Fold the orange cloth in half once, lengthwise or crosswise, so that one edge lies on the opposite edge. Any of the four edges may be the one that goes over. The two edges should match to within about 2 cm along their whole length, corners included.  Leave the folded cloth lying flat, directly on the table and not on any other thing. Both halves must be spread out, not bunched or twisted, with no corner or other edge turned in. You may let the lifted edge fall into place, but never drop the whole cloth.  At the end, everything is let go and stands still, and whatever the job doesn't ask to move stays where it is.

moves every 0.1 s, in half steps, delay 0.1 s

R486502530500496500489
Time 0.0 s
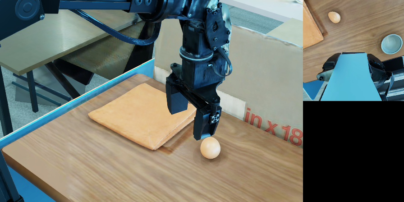C534 R513599378498600503450496587051

R469506556498488500489
R455510592498478500494
R443514613498476500500
R434524627496472499500
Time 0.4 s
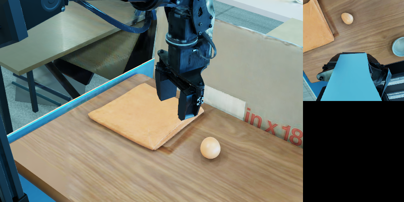C534 R508599390498600504447495585041

R429530634496468499500
R427544635496468499500
R427552633496470499500
R433566617494472499500
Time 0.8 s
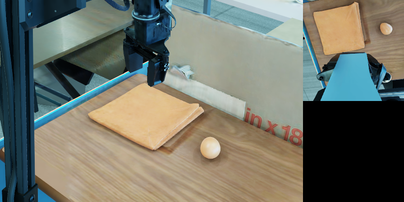C534 R496604417498600504434496575041

R441576603494474499500
R454580571493480497500
R466576548493484497500
R480554523496488499500
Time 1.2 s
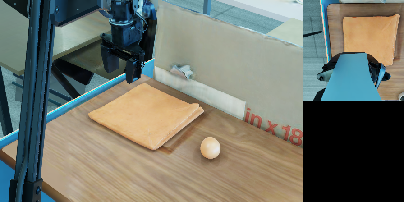C534 R487617436499600502424498566041

R492538508498494500500
R498520500
R498510498
R497506497
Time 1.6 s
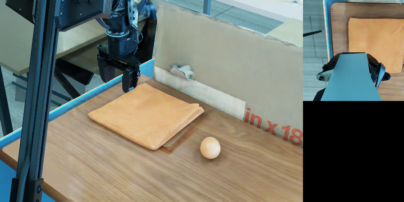C534 R485622438499600501423498564041

R497506497
R498506498
R498504498
R498504498
R498504498
R498506498
R498506498
R497506497
R498506498
R498506498
R500522498496496499500
R502536498496494499500
R500542498496494499500
R499540496496494499500
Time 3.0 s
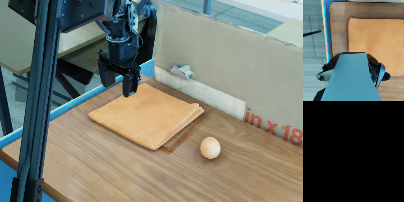C534 R486625439499600501423498564041

R501534496
R499526496
R501518494498496498460
R499512494496496499460
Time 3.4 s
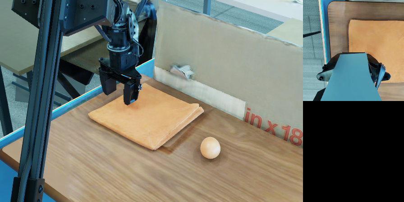C534 R486630440499600502423498564034

R499510494496496501474
R499508494496496501492
R499508494496496501492
R499506494498496498492
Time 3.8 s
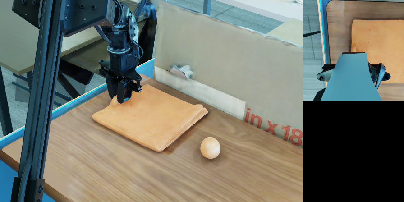C534 R486630439500600501423499564009

R499506494
R499506494
R499506494
R497508495
R499504494
R499504496
hold
R500504498
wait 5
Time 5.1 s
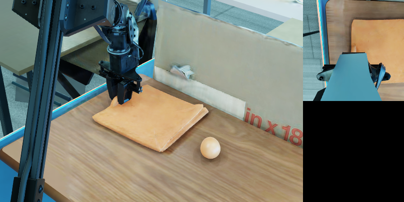C534 R486631439500600501422499563009

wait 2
R501480496498494500492
R507458494498490502492
R520430489503496505492
R530410485510502508492
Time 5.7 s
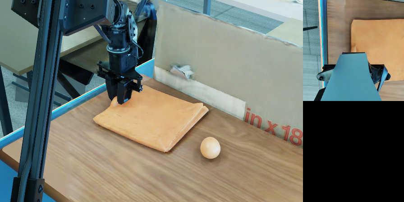C534 R486628438499600498418500557009

R543412480515506513492
R557426471516508519492
R562450464515508521492
R565466461515508521492
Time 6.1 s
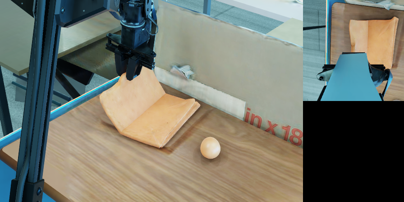C534 R491614434489599507418487555009

R560490466514508519492
R553508472514510517492
R544526476511508512492
R540536479508508508492
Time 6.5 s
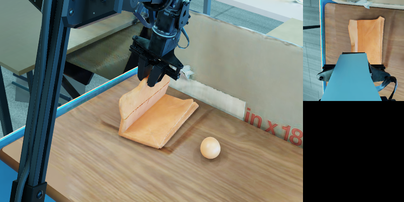C534 R499614428475596515421471554009

R540536479505506505492
R545534474502506502492
R545530472500508502492
R545524474500508502492
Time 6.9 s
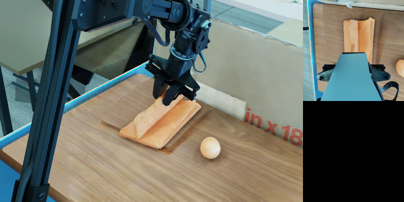C534 R506621424473595518421468552009

R542520478500506502492
R536518478500508502492
R524510487500508500492
R513500495
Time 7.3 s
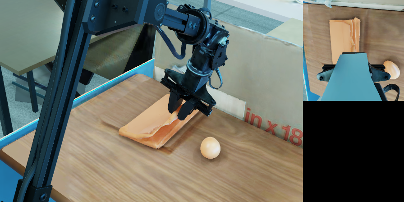C534 R511624420473595518422468553009

R510500498
R510502498
R510500498
R510498500
R510500498
R510498498
R510500498
R510500498
R510500498
R510500498
R510500500
R508498498
R506498499
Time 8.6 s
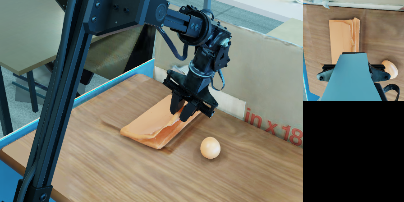C534 R512625419473595518422468554009

R506500499
R506500499
R504500499
hold
hold
R504500501
R504498499
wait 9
R500500502502500500522
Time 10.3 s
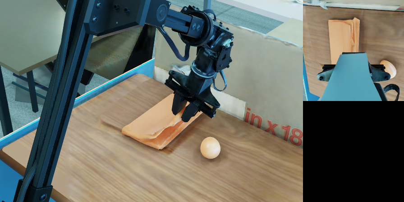C534 R513625419473595519423468555009

R500500502500500502522
R500502500500500502516
hold
hold
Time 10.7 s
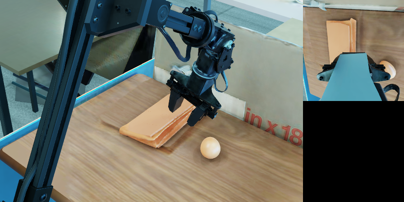C534 R513625419473594520424467555029

hold
hold
R496476499
R498450500
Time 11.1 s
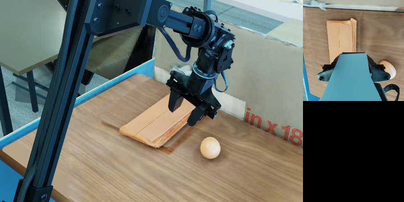C534 R513625419473594519424467555029

R498422500
R503396505
R503406505
R503426505
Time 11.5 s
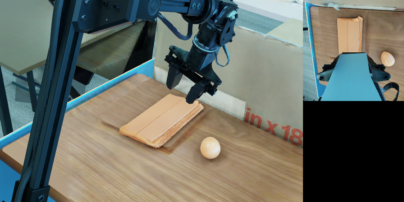C534 R512611419471594518424466555029

R500460502
R502482502
R500492500
R500494500
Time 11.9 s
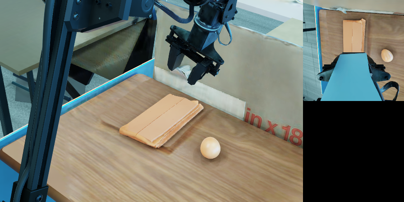C534 R512605419471594519424466554029

R500494500
R500492500
R500494500
R500494500
R500494500
R500494500
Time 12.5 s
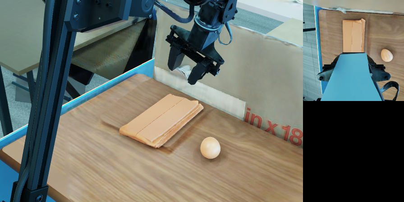C534 R512605419472594519424466555029

R500494500
R500496500
R498496500
R500494500
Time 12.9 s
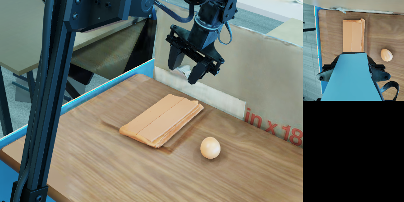C534 R513605419472594519424466555029

hold
hold
hold
hold
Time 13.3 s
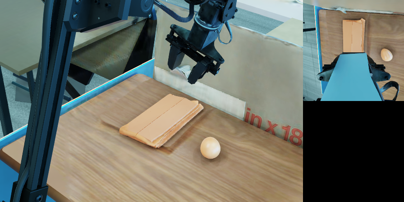C534 R513604419472594519424466555029

hold
hold
hold
hold
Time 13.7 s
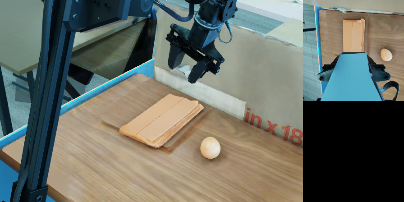C534 R513604419472594519423466555029

done
